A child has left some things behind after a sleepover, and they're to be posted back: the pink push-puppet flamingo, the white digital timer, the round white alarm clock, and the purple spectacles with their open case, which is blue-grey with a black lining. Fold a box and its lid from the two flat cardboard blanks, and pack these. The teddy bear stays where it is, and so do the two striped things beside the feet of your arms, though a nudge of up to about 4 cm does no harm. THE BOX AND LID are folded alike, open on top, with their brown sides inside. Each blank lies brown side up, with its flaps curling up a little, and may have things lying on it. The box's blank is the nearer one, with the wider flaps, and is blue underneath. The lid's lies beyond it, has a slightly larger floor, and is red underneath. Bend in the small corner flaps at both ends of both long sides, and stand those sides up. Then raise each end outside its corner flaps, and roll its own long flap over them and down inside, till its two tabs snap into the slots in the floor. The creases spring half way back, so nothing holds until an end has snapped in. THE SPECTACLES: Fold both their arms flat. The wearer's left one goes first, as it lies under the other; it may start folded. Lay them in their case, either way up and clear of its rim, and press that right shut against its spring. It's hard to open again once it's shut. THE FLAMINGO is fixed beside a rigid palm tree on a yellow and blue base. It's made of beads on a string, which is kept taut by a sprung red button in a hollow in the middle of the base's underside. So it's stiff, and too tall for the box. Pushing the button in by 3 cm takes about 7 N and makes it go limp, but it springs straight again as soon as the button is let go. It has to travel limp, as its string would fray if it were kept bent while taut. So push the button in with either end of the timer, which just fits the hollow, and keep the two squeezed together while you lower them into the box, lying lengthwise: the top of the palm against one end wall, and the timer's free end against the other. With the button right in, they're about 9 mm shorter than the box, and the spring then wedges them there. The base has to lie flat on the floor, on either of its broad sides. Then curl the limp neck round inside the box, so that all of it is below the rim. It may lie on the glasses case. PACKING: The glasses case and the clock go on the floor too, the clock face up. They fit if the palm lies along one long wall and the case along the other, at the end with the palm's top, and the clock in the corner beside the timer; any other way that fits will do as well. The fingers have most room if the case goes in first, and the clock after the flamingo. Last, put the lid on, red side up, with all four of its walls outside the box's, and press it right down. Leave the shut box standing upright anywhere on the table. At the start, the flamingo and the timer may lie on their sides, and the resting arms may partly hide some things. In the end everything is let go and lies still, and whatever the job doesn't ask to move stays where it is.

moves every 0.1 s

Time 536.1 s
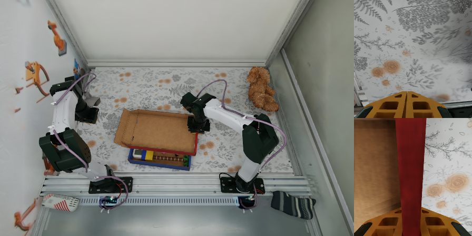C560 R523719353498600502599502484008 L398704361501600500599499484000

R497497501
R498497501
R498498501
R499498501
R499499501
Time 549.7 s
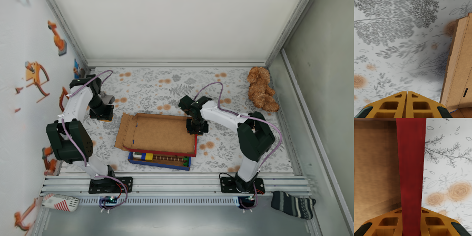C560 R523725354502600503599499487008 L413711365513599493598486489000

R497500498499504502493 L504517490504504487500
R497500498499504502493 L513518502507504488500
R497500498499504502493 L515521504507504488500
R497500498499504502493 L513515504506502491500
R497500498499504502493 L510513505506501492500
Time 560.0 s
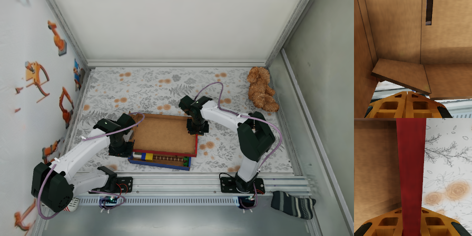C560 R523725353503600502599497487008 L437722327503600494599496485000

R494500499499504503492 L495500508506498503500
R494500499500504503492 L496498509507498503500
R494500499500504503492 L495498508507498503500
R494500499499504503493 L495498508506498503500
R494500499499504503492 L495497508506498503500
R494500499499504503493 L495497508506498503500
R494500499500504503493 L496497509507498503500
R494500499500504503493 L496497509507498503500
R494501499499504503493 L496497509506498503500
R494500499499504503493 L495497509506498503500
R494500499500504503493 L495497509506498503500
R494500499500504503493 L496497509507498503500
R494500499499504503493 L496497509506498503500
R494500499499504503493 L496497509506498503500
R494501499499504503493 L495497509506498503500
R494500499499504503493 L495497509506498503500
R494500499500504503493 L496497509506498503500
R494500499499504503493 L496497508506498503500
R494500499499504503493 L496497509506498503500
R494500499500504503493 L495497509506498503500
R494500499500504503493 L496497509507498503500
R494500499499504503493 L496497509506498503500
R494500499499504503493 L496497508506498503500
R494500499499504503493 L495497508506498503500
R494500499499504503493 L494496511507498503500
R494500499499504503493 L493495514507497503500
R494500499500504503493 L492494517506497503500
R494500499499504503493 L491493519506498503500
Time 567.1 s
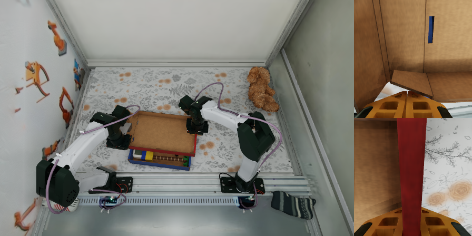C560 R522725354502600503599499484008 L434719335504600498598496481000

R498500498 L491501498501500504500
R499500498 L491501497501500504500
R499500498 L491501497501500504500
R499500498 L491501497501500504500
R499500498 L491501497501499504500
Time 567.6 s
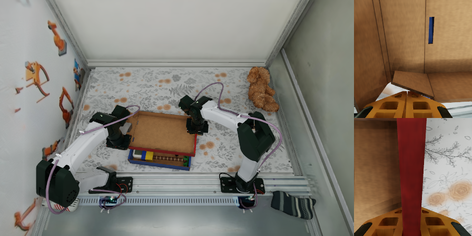C560 R522725354502600503599499484008 L434718335504600498598496480000

R499500498 L491501497501499504500
R499500498 L491501497501499504500
R499500498 L491501497501499504500
R499500498 L491501497501499504500
R499500498 L491501497501499504500
R499500498 L493500498501499504500
R499500498 L495500498
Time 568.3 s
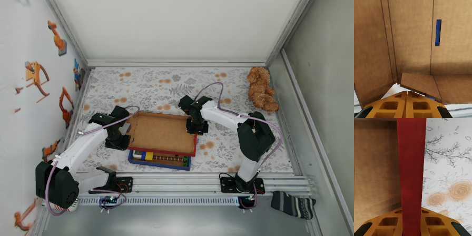C560 R522725354502600503599499485008 L432719335502600500598498480000

R499500498 L497500498
L498500497
L499500497
L499500497
L499500497
L499500497
L499500497
L499500497
L499500497
L499500497
L500501497
L500501497
L502502502499498500500
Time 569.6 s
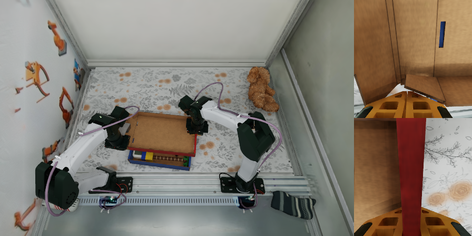C560 R522725354502600503599499485008 L432719335500600500598500480000

L504503506499497500500
L506504510499495500500
L509505514500495500500
L511503519501496499500
L513500522502497498500
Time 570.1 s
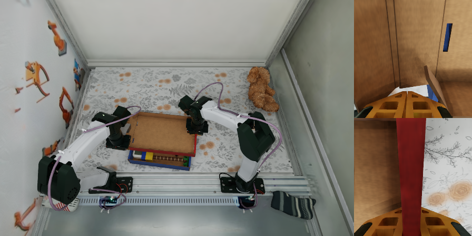C560 R522725354502600503599499485008 L432721336498600496599501485000

L514498524503498498500
L514497523504499497500
L515496521505500497500
L516495518504500497500
L516495516504500497500
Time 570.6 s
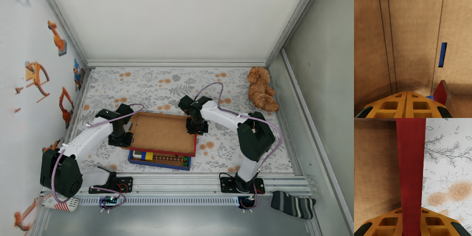C560 R522725354502600503599499485008 L433721339496600496599503485000

L518495516504499496500
L520495516504499495500
L520495516503499494500
L520495515503499493500
L520495515504499492500
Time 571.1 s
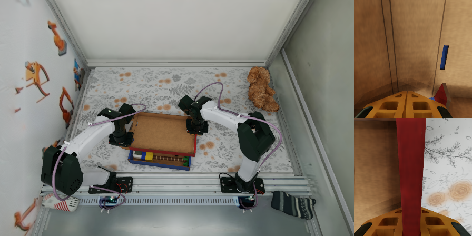C560 R522725354502600503599499485008 L433721339493600496599507485000

L520495515504499492500
L520495514504499492500
L521495515504499492500
L520495515504500492500
L520495515504500492500
L521495514504500492500
L521496514504500492500
L520496514504500492500
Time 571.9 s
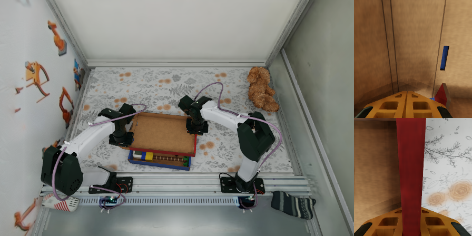C560 R522725354502600503599499485008 L433721340492600497599507485000

L520496514503499491500
L521496514503499491500
L512482511503499491500
L504469507503499491500
L504453512503499491500
L503444512502500493500
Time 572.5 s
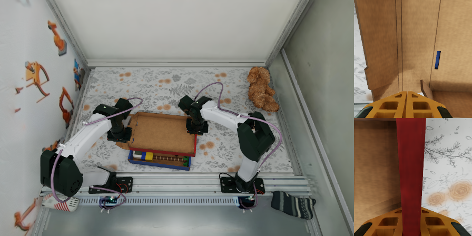C560 R522725354502600503599499485008 L433712344497600502599504488000

L494459515499502494500
L483481518496503493500
L474499521493503493500
L484501517494505493500
L487497523498507492500
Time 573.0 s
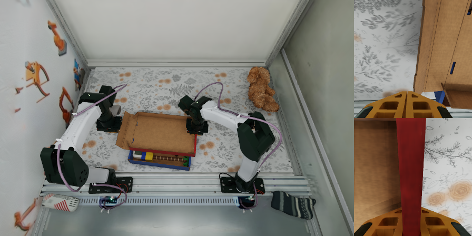C560 R522725354502600503599499485008 L424706351500600500600500492000

L486496527500508490500
L479497533500506489500
L486498526500506491500
L492510523501507487500
L495521522501507482500
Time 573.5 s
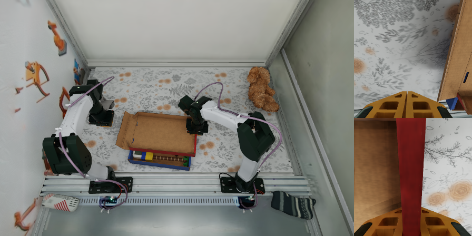C560 R522725354502600503599499485008 L415707359508600497599492490000

L498520521502505483500
L504526517502505483500
L513527512503505484500
L515529510502505484500
L512522511502503487500
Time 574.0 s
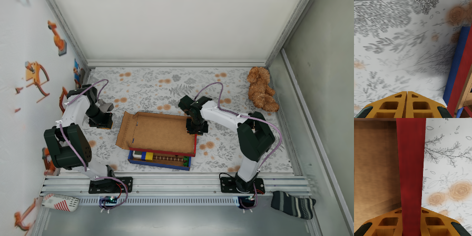C560 R522725354502600503599499485008 L414717360521598494597479489000

L510518513503502488500
L510516512504502488500
L509517510503502488500
L509516508502502489500
L509514509502502490500
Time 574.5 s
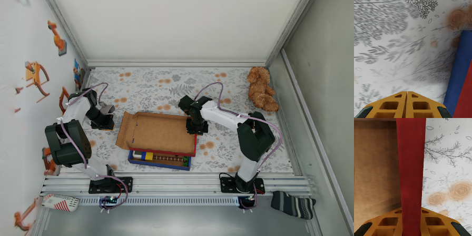C560 R522725354502600503599499485008 L415722361527596495595472488000

L509513509502501490500
L509513508502501490500
L509513507501501490500
L509510507501501491500
L508507507502501492500
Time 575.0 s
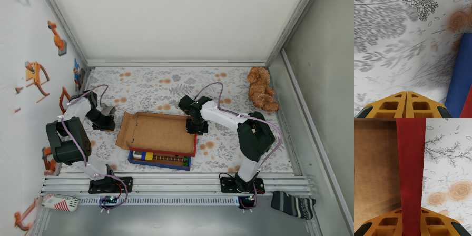C560 R522725354502600503599499485008 L416726362531595495594469488000

L507505506502501492500
L507504505501501493500
L507503505501501493500
L507504505501501493500
L508503505501501493500
L507504505501501493500
L507504505501501493500
L507504505501501494500
L507504505501501494500
L507504505501501494500
L507504505501501493500
L507504505501501493500
L507504504501501493500
L507504505501501494500
L508504505500501494500
L507503505500501494500
L507503505500501494500
L507503505500501494500
L507503505501501494500
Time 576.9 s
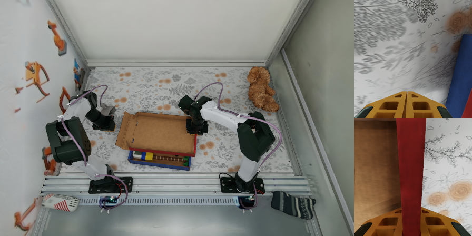C560 R522725354502600503599499485008 L416726362532595495594468487000

L507503505501501494500
L506502505501500494500
L506501505501500495500
L505501504501500495500
L505502504501500496500
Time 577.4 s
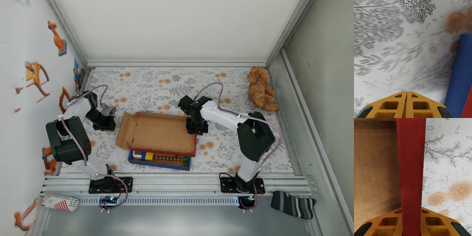C560 R522725354502600503599499485008 L416726362533594495593466487000

L505502504501500496500
L513503503500501490500
L521504502500501484500
L528505501499501479500
L531505500499501476500
L532504501500501475500
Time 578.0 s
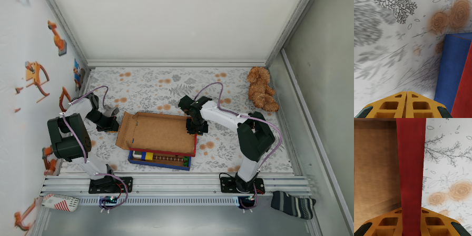C560 R522725354502600503599499485008 L422728361547588492587452488000

L533503501500501474500
L531499501500500475500
L530495502500500476500
L527487502501500481500
L525482501501500486500
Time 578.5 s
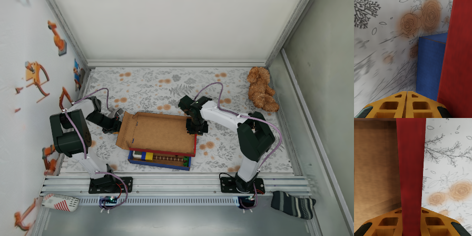C560 R522725354502600503599499485008 L430728361564577491576436489000

L525478498500500489500
L529475497500500490500
L529473496499500491500
L527474495499499491500
L524476495498499491500
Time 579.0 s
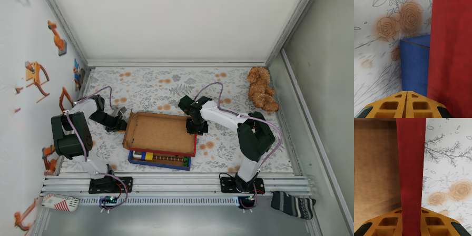C560 R522725354502600503599499485008 L435725361565575492574434486000

L523477495497498491500
L521479495497498491500
L518481496498499491500
L515483496498499492500
L514484496498499492500
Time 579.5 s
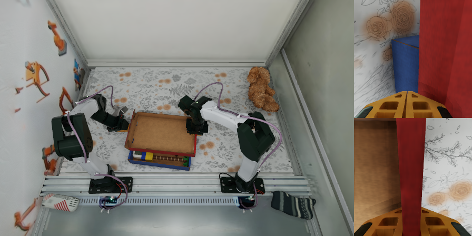C560 R522725354502600503599499485008 L437723361566575491574433487000

L514484496498499492500
L514484496499499492500
L514484497499499492500
L514484496499499492500
L513484496499499492500
L513484496499500492500
L514485496499500492500
L513485496499500492500
L513485496499500492500
L513485496499500492500
L513485496499500492500
L513485496499500492500
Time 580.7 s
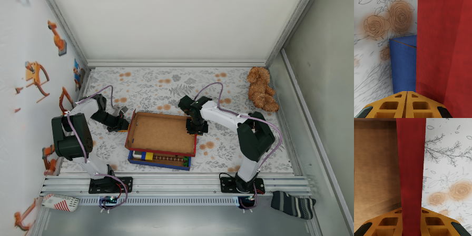C560 R522725354502600503599499485008 L438722360567573491572432489000

L512486497499500493500
L509489499500500495500
L506492500500499497500
L503494501
L503495502
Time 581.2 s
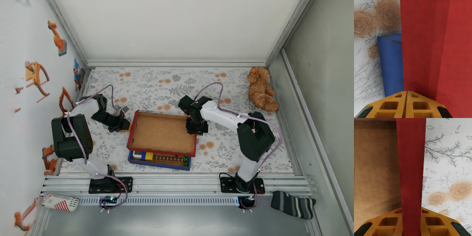C560 R522725354502600503599499485008 L440720359570571490570430489000

L503496502
L503496502
L503496502
L503496502
L501495502500499498516
L500493502500499499516
L498491503501499499521
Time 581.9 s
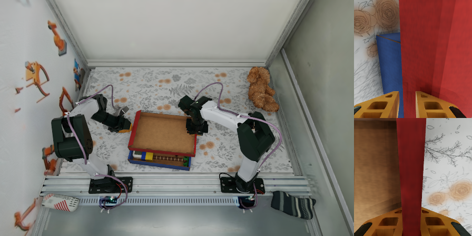C560 R522725354501600503599499485008 L440720359570571490570429490017

L497489504501499499510
L496487504501499499515
L496486503501499498511
L503487502501500497508
L509489501502500497500
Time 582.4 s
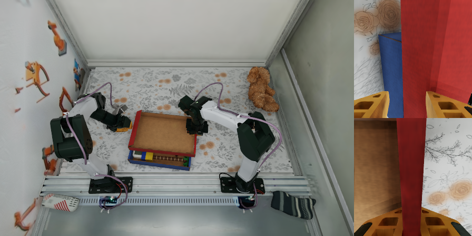C560 R522725354502600502599499485008 L439718360569571490571430490036

L512490501502500497500
L511493501
L509499501
L506503502500499501500
L504505502
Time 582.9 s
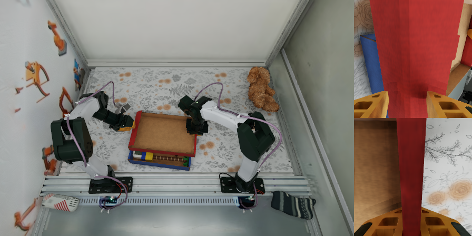C560 R522725353502600502599499485008 L443714359571569490568428489037

L505506502
L505508503501499503500
L504509503501499503500
L501509504502499503500
L499509505502499502500
